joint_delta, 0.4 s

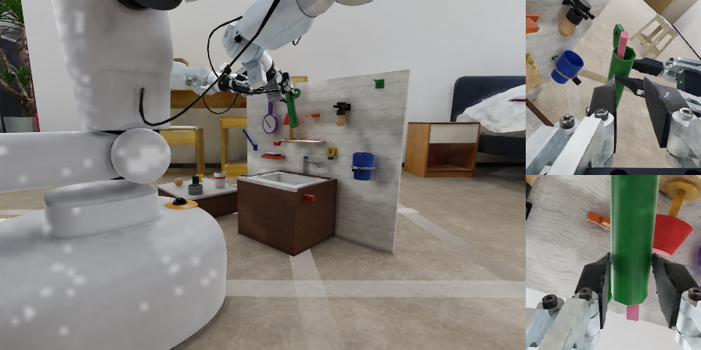R joints 25 41 -69 134 -87 25 -66, 499 -44 520, 86 26 -45, -43 83 -35, 28. L joints -3 -16 43 -109 -108 20 26, 481 68 563, 35 -92 -19, -67 -38 64, 20. Camera -212 -768 448, 62 76 -18, 77 -63 0

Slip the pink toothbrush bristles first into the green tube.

R470490479477440455416484 L501501500498501499500499
